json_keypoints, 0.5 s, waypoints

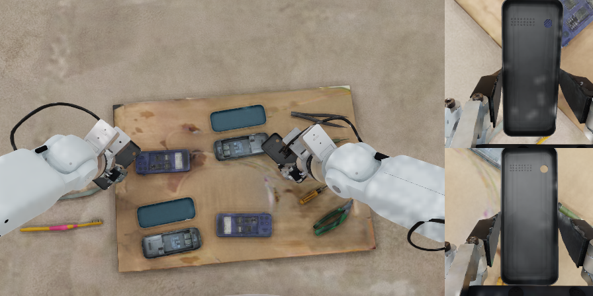R 467 -181 97, 31 26 -91, 62 -78 -1, 51. L 488 213 103, 20 -11 -97, -72 -69 -7, 51. Camera 178 -3 1391, 24 -2 -97, -9 -100 0
{"right": {"points": [429.4, -212.1, 206.9, 444.6, -152.7, 97.8, 489.0, -208.6, 96.9]}, "left": {"points": [464.5, 225.8, 219.5, 462.7, 188.1, 100.1, 513.9, 237.7, 105.0]}}

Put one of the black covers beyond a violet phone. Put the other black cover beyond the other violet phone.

{"right": {"points": [400.3, -164.2, 203.7, 388.5, -105.2, 96.2, 441.5, -122.0, 95.5]}, "left": {"points": [530.8, 163.5, 215.7, 523.5, 132.7, 96.7, 577.7, 142.4, 103.8]}}
